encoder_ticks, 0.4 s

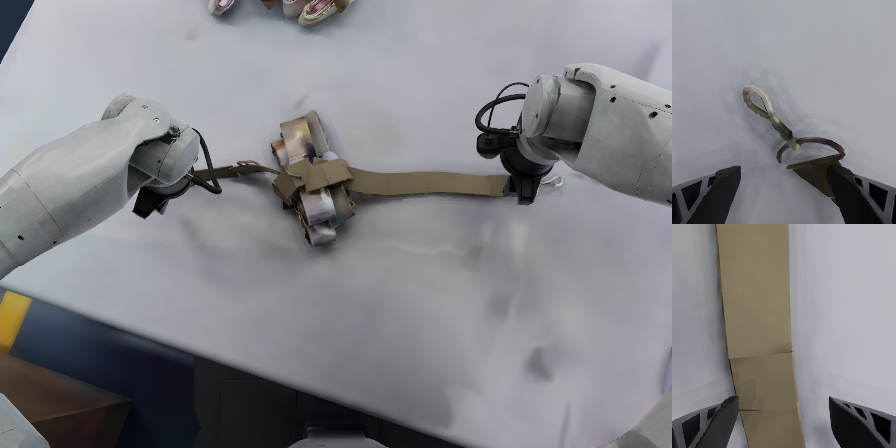R joints 19 -48 -56 -85 45 25 43, 440 -294 37, 1 -2 -100, 99 -11 1, 49. L joints 12 -37 9 -95 -162 -19 75, 419 265 35, 10 18 -98, 88 -47 0, 49. Camera 149 3 869, 24 -1 -97, 0 -100 0
2269,1501,1408,1086,2563,2331,2539,49,2187,1630,2155,964,204,1829,2898,49

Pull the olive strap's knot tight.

2265,1503,1416,1083,2564,2332,2541,50,2188,1631,2154,961,199,1831,2894,50
